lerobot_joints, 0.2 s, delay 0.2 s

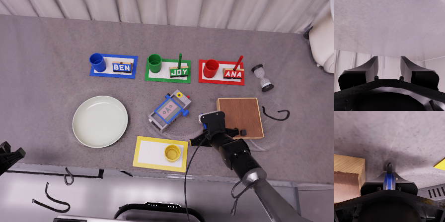R joints 21 95 -52 -1 21 4, 364 -167 16, 48 15 -86, -29 96 0, 9. L joints 28 50 -46 1 41 -1, 232 425 191, 67 36 -65, -48 88 0, 35. Camera 152 -26 762, 35 1 -94, 5 -100 1
{"right_j1.pos": 21.1, "right_j2.pos": 95.2, "right_j3.pos": -51.6, "right_j4.pos": -1.2, "right_j5.pos": 20.5, "right_j6.pos": 4.4, "right_grip.pos": 11, "left_j1.pos": 27.8, "left_j2.pos": 49.9, "left_j3.pos": -45.7, "left_j4.pos": 0.5, "left_j5.pos": 41.2, "left_j6.pos": -0.8, "left_grip.pos": 41}

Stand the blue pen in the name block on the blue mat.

{"right_j1.pos": 20.9, "right_j2.pos": 93.6, "right_j3.pos": -53.8, "right_j4.pos": -0.3, "right_j5.pos": 25.9, "right_j6.pos": 3.6, "right_grip.pos": 0, "left_j1.pos": 27.8, "left_j2.pos": 49.9, "left_j3.pos": -45.7, "left_j4.pos": 0.5, "left_j5.pos": 41.2, "left_j6.pos": -0.8, "left_grip.pos": 42}
